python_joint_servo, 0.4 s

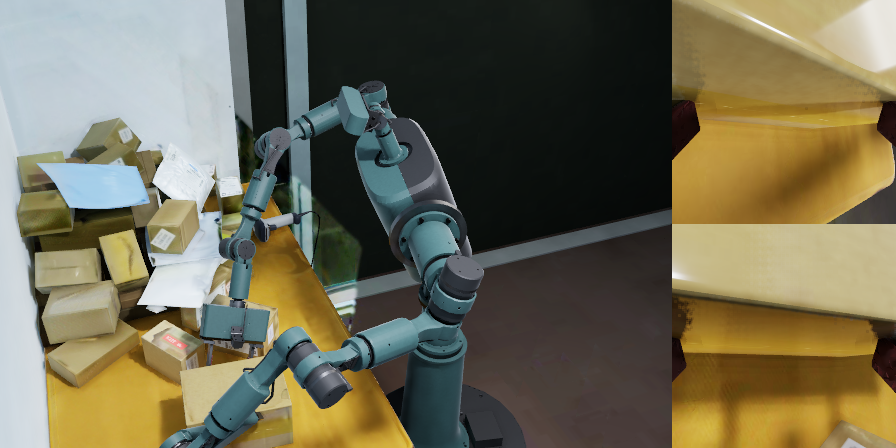R joints 11 116 122 40 -14 14 -79, 611 177 99, 21 60 -78, 93 11 34, 86. L joints -38 59 84 -57 -11 -89 -81, 589 360 98, -41 -63 -66, -80 -10 59, 86. Base. Head 0 72. Camera 540 1435 1350, -12 -82 -56, -99 14 0
right.servo_j([0.196, 2.022, 2.127, 0.703, -0.244, 0.244, -1.381])
right.gripper.move(0.086)
left.servo_j([-0.659, 1.037, 1.468, -0.992, -0.200, -1.550, -1.411])
left.gripper.move(0.086)
base.move(0.000, 0.000, 0.000)
head.move(0.000, 1.257)

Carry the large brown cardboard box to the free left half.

right.servo_j([0.188, 2.016, 2.133, 0.708, -0.246, 0.234, -1.391])
left.servo_j([-0.649, 1.036, 1.467, -0.979, -0.205, -1.558, -1.407])
base.move(0.000, 0.000, 0.001)
